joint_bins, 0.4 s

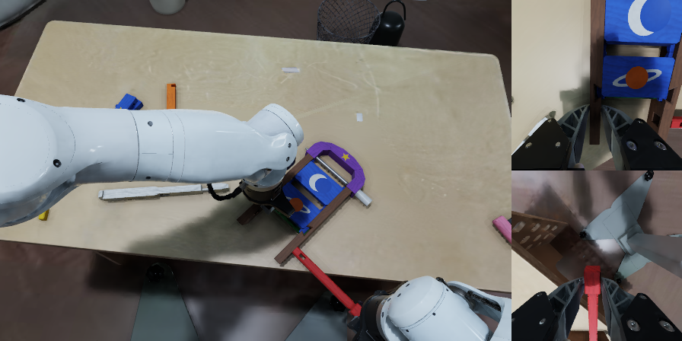R joints 29 -20 -73 -127 -106 -39 5, 254 -240 30, 8 12 -99, -81 59 1, 22. L joints 1 -87 32 -67 -146 51 37, 430 -29 25, -1 0 -100, -57 -82 1, 16. Camera 181 -62 745, 41 7 -91, 17 -99 0

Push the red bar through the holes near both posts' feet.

120 120 137 130 137 130 133 0 129 128 128 129 128 128 128 0
